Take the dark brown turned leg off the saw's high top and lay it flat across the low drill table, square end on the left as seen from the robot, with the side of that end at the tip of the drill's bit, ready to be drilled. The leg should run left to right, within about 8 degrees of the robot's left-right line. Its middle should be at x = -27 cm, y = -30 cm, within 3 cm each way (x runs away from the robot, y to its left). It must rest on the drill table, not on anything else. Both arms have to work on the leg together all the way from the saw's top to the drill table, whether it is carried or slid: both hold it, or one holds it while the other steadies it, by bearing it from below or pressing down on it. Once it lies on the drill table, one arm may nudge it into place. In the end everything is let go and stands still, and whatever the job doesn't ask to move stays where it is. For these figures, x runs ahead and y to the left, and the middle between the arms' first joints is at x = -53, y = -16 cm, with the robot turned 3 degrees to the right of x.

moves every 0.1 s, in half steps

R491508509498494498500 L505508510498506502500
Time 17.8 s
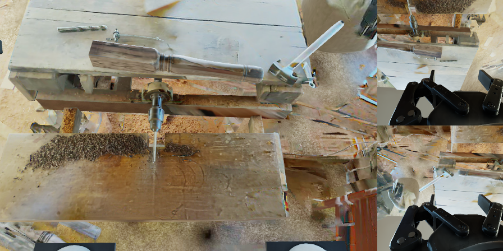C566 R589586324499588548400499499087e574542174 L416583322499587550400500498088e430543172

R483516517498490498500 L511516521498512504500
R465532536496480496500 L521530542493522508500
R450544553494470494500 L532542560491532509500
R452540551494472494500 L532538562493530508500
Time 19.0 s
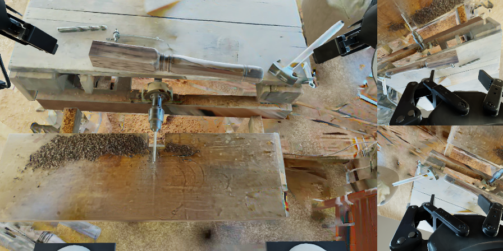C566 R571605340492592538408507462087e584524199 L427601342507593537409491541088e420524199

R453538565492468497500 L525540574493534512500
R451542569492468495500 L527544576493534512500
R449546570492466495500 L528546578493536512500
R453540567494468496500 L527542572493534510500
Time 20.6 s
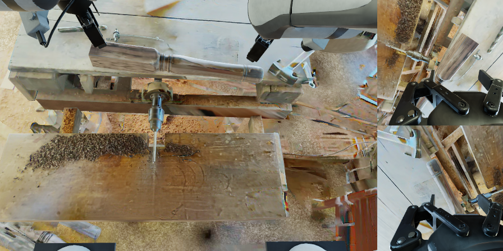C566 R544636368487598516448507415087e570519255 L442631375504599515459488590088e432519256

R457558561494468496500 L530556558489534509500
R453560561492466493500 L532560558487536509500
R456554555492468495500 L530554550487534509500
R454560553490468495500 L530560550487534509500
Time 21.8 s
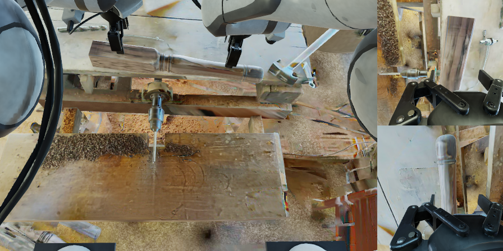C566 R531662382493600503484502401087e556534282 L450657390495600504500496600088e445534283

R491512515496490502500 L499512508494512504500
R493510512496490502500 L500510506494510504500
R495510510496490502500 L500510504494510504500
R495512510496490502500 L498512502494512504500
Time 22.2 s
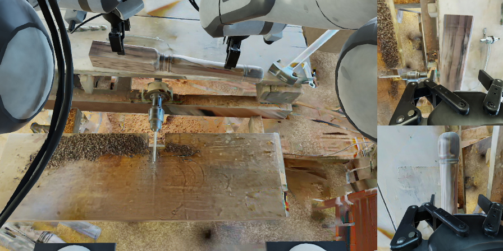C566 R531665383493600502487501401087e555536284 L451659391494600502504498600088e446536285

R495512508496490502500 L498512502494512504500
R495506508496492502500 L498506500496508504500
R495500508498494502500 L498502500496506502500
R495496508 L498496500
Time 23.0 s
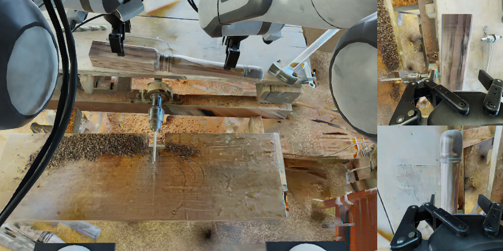C566 R530666384493600501491501400087e555537286 L451661391493600501508500600088e446537286

R498498504 L498496500
hold
hold
hold
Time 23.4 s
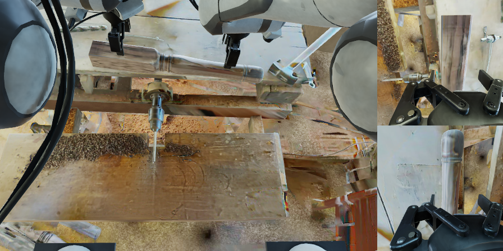C566 R530666384493600501491500400087e555537286 L450660391493600500509500600088e445537286

hold
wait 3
R498510502 L498512500
R496520504 L494522502
R491544507 L492544503
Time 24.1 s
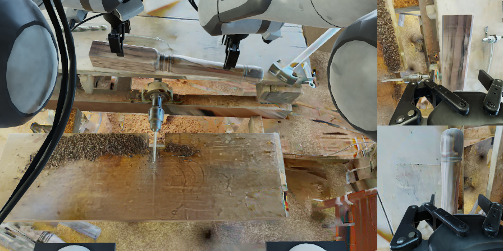C566 R530668384493600500491499400087e555538287 L450662391493600499509501600088e445538287

R489566509500498500500 L489562507502498500500
R489582511 L493576512
R491590515 L495584514
R495582516 L499578514506498498500
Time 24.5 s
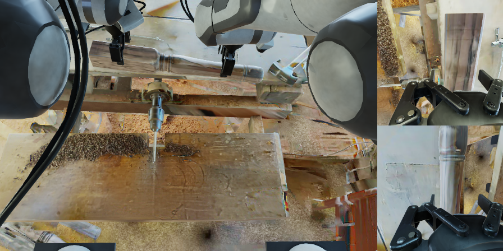C566 R528678383493600498492497400087e553543291 L448672390492600498508503600088e446542291

R495570516 L501568516506498498500
R497552516 L503550516506498498500
R495536516506500500500 L503536516506498496500
R497520514506500500480 L505518516506498496500
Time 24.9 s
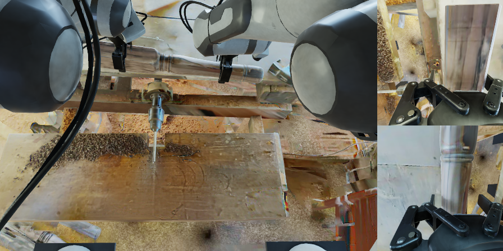C566 R528687384493600498492497400086e552548295 L448680390491600497509503600088e447546294

R497508512506500500480 L505508516508498497500
R497502510506500502475 L505500514508498497490
R499498510506500502485 L505498512506498496490
R499498508506500500487 L505498510506498496484
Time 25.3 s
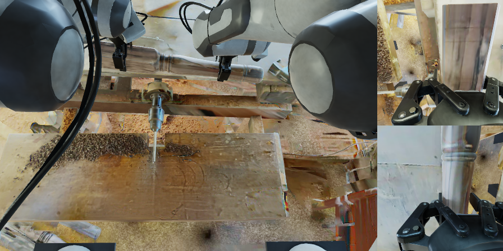C566 R528687384493600498492498400060e552549296 L448680391491600498509503600077e447547295

R501498508506500500493 L505500508506498496493
R500498504504500500460 L506500506504498496460
R500500500502500500460 L504502500502498498460
R502500498502500500460 L502500498502498498460
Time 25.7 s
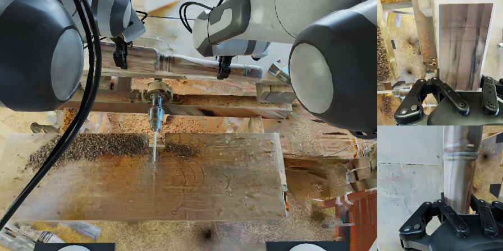C566 R528687385492600500492499400052e552549296 L448680392492600500508501600068e447547295

R502498498502500500460 L502500498502500498460
R502492498502500500460 L502492498502500498460
R502484498502500500460 L502484498
R502466498 L502470498
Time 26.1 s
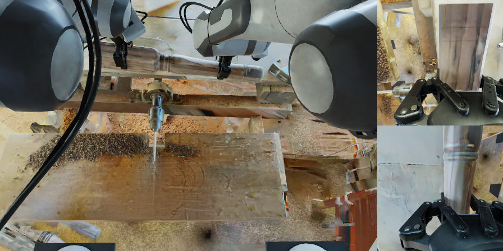C566 R528687385492600500492499400052e552549296 L448680392492600500508501600068e447546295

R502448498500500498490 L502456498500500496490
R502424498500500496490 L502438498500500494490
R502400496501500492490 L502420496501500492490
R504390494499500492490 L502412494499500492490
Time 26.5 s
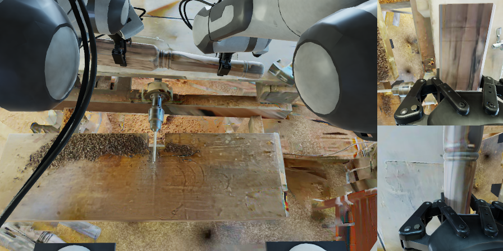C566 R527682387492600502492501400052e552547294 L448677393494600502508499600068e446545294

R505388486497500490490 L505410488497500492490
R505404482495502490490 L503420484496500494490
R506418478495502492490 L503430482
R506440478495502492490 L503446480
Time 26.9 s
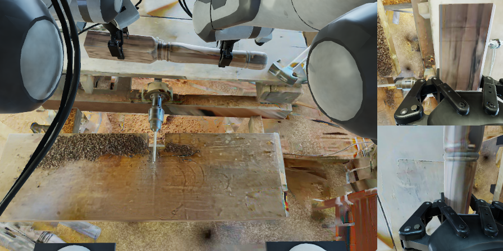C566 R527673388494600502493502400052e553543291 L447669394496600502508498600068e444542291

R506454476494502494490 L505458480
R506464476494502494490 L505466482
R506466478494502494490 L505468482
R505466480494502494490 L505468484
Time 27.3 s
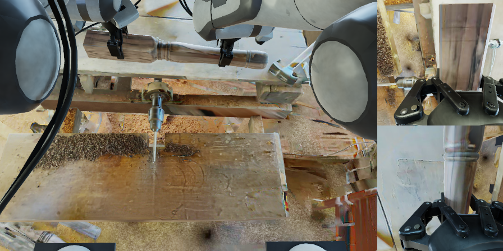C566 R527672387494600501493501400052e554542290 L448668393496600501507499600068e443541290

R505466480496502494490 L505468486
R505470484496502494490 L505470488
R503480488 L505480492
R503492492 L502490496
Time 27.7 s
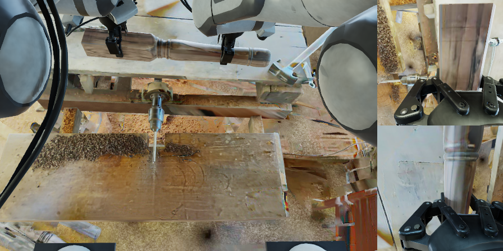C566 R528667386496600500493500400052e554539288 L448664392497600500508500600068e443539288

R500504496
R500510500 L502506502
R500510502 L502506504
R500508504 L500504506
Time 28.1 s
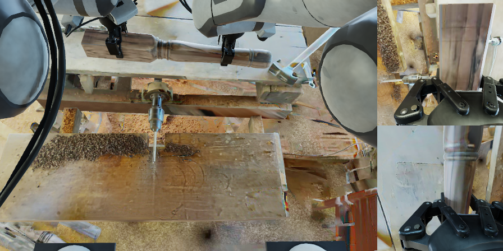C566 R528667384497600499492499400052e554539287 L448664391497600500508501600068e443538288

R500506506 L499502508
R497506508 L499502508
R497506508 L499502508
R497506508 L499502508
R497506508 L499502508
R497504508 L497502508
R497504508 L497502508
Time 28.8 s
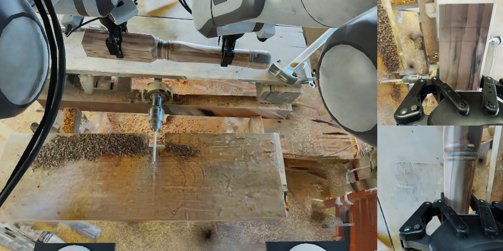C566 R528668384497600499492499400052e553539287 L448664391497600500508501600068e443538288

R497502508 L497502508
R497500508 L497504508
R498498506 L498504506
R498498504 L498504504
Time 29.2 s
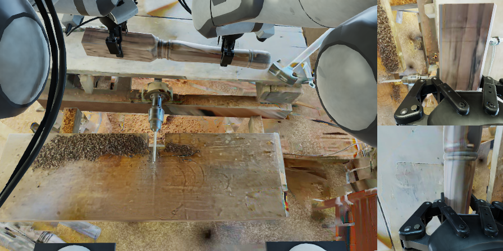C566 R528668385497600499492499400052e553539288 L448664391497600500508500600068e443539288

R498496504 L498504504
R500496502 L498504502
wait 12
R503496488 L503500488
R508498476 L508500476
R516498451 L518500449
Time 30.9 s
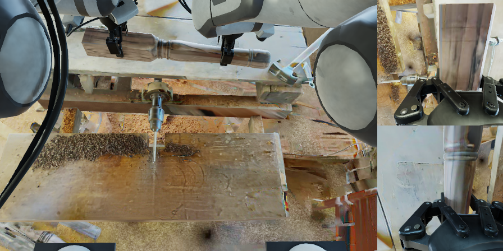C566 R528668385497600500492500400052e553539288 L448665392497600501508500600068e443539288

R525498428 L526500424
R533498406500498500490 L533498400500496500490
R538494394 L538492384
R538490394500496500490 L537488380500494498490
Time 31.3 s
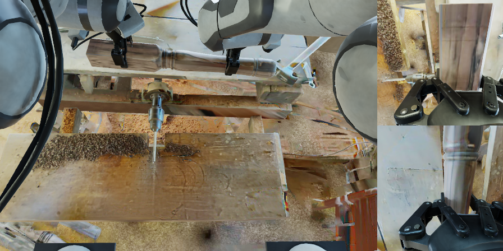C566 R532670376497600500493499400052e555535284 L452667382496600500507500600068e444536284

R538490394500494500490 L539486378500494498490
R538490396502494500490 L539486376500492496490
R540494397502494500490 L539488376500492496490
R530492418 L529486402500494498490
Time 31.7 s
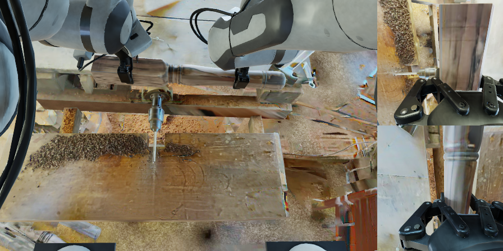C566 R537671365497600499495499400052e558530278 L457669369496600500505500600068e444530277

R530494420502494500490 L529488402500494498490
R532496420502494500490 L531488400500492498490
R536498414502492500490 L536492392502492498490
R529496428502494500490 L529490410500492498490
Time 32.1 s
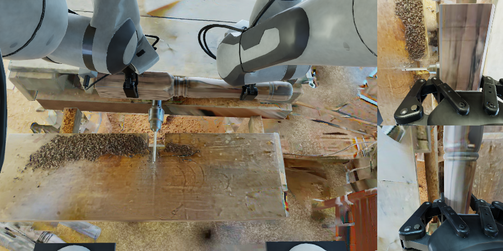C566 R542672356498600499498499400052e561527273 L462670358496600500502501600068e444527272

R529498426502494500490 L531490408500492496490
R532498424502494500490 L531492406502492496490
R536500416502494500490 L536494396502492496490
R529498430 L530490414502494498490
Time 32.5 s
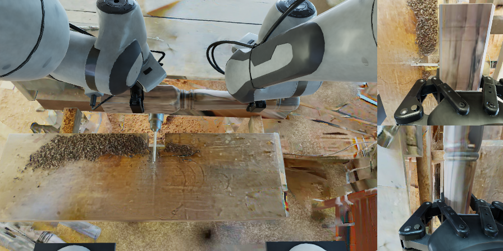C566 R546673347498600499501499400052e563524269 L466672347497600499499501600068e444525267

R531500426502496500490 L533492410502494498490
R534500424502496500490 L535492410502494498490
R538504417502494498490 L539496401502494496490
R529502432 L530494418502494496490
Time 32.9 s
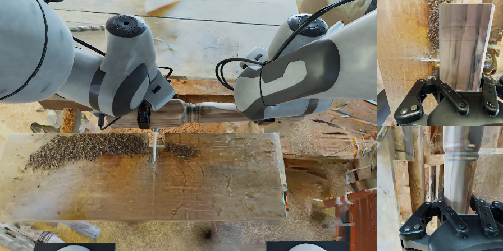C566 R551675338498600499504499400052e565523266 L471674336497600499497501600068e444523264

R531504428 L532494416502496496490
R534506424 L534496412502496496490
R540510417502496500490 L541500405
R533506430 L534494422
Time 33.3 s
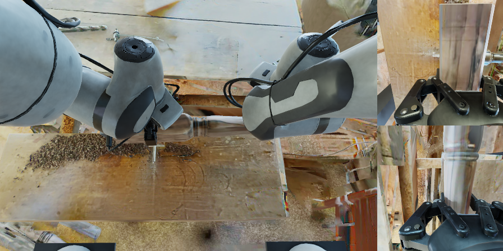C566 R555677329499600499505499400052e567521263 L475677326497600499495501600068e445522261

R535510428 L536498420
R536514424 L538502421502498498490
R540522415 L543508411
R533516430 L533504428
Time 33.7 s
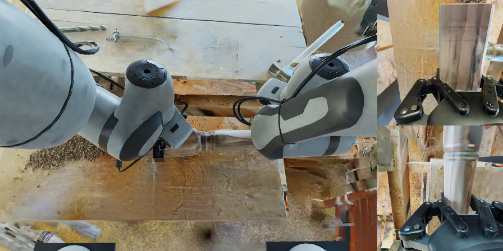C566 R561681320499600499507499400052e568521261 L481680315497600499493501600068e447522260

R531524430 L531512430
R531532430 L531524432
R536544424 L535536426
R528536440 L528530440
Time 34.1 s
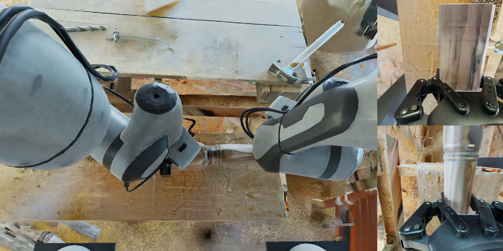C566 R565685311498600499506500400052e569521263 L485684306498600500494500600068e450523260

R528550448 L528544448
R523558460 L523550458
R521564463 L519556461
R514552471 L514542469
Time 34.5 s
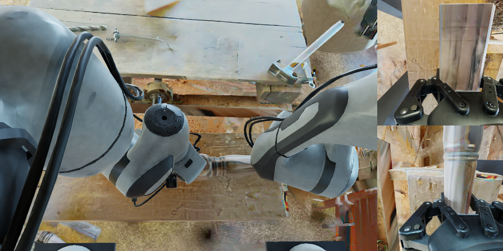C566 R568692305498600500507500400052e572525272 L488691301498600500493500600068e456526263

R510550477 L510540477
R505546484 L505536484
R503544490 L503532490
R502538494 L501526492
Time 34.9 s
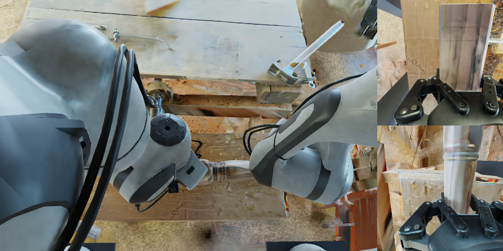C566 R569697303499600500506500400052e575530280 L489696299498600500494500600068e461530267

R502534494 L501522492
R502532496 L501520492
R502524496e523530536 L501512492
R502522496e524528534 L500512494
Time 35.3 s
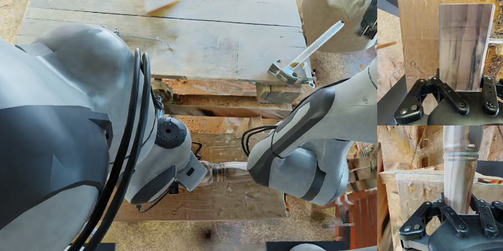C566 R569700303498600500506500400052e577533285 L489700299498600500494500600068e463533270

R502522496 L500512494
R502524496 L500514494
R500526494 L500514494
R500520494 L501510492
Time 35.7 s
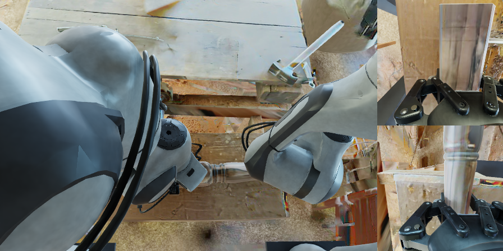C566 R569703304498600500507500400052e579536288 L489702299498600500494500600068e465534272

R500516494 L501504492
R500510494 L501500492
R500508494 L500496494
R500506494 L500496494
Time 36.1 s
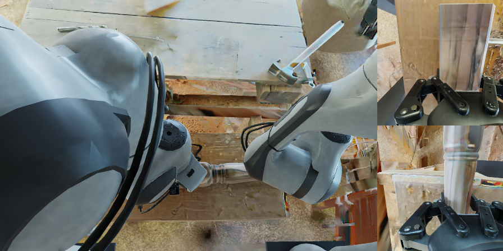C566 R569704303498600500507500400052e580537290 L489703299498600500493500600068e465535272

R500504494 L500494494
R500504494 L500494494
R500504496 L500494494
R500504496 L498494496
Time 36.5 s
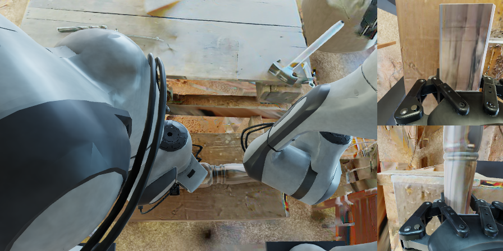C566 R569704303498600500506500400052e580538290 L490703299498600500493500600068e466535272

L498494496
L498494498
L498494500
L500494500
L500494500
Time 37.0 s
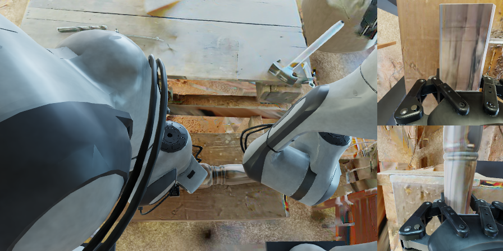C566 R569704303499600500506500400052e580539291 L489703298498600500493500600068e466535272

R500498500500500500536 L500494500500500498520
R500498500500500500536 L500494500500500498521
R500498500500500500536 L500494500500500500520
R500498498498500500529 L496498498500500500514
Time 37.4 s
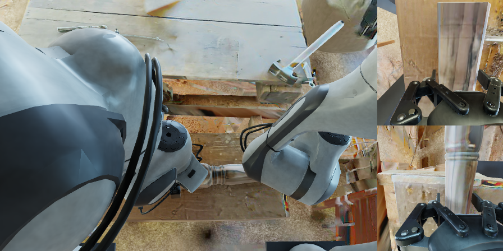C566 R569704303499600501506501400071e580539291 L490701299499600501493499600086e465534271

R500498494498500500520 L492506493498500502505
R500498494498500502512e504498496 L491512491
R500484494 L492500493
R500472494 L496486498
